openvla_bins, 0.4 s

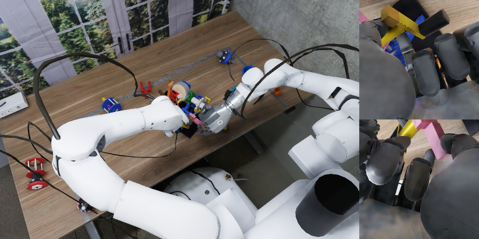R 89 16 1068, -60 -3 80, 63 -63 45, 13, tips -53 -143 232, -53 -165 234, -24 -130 145, -1 -129 144, 15 -131 138. L 31 11 1065, 53 51 68, -69 -22 69, 15, tips -52 156 219, -53 180 219, -26 152 124, -7 162 127, 13 158 114. Camera 1093, 0 -50 -87

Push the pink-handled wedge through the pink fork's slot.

126 127 129 128 128 128 0 128 128 128 128 128 128 128 128 128 128 128 128 128 128 128 128 128 128 128 128 128 0 128 128 128 128 128 128 128 128 128 128 128 128 128 128 128
